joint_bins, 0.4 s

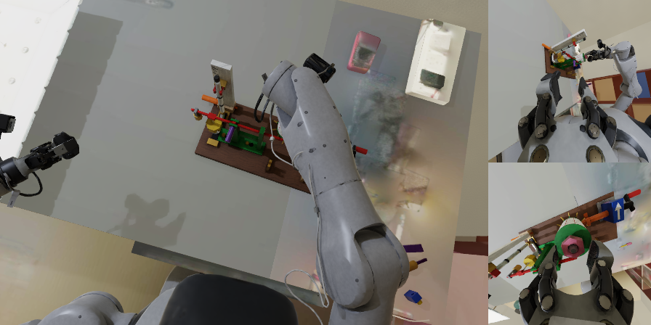R joints 43 -101 -55 -46 79 57 59, 568 -47 236, 24 -11 -96, -41 -91 0, 56. L joints -14 33 7 -107 -61 -18 -55, 335 439 304, 74 -63 -24, -14 -49 86, 32. Camera 242 4 1031, 21 6 -98, 26 -97 0

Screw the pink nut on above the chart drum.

137 140 130 106 112 73 133 120 128 128 128 128 128 128 128 68
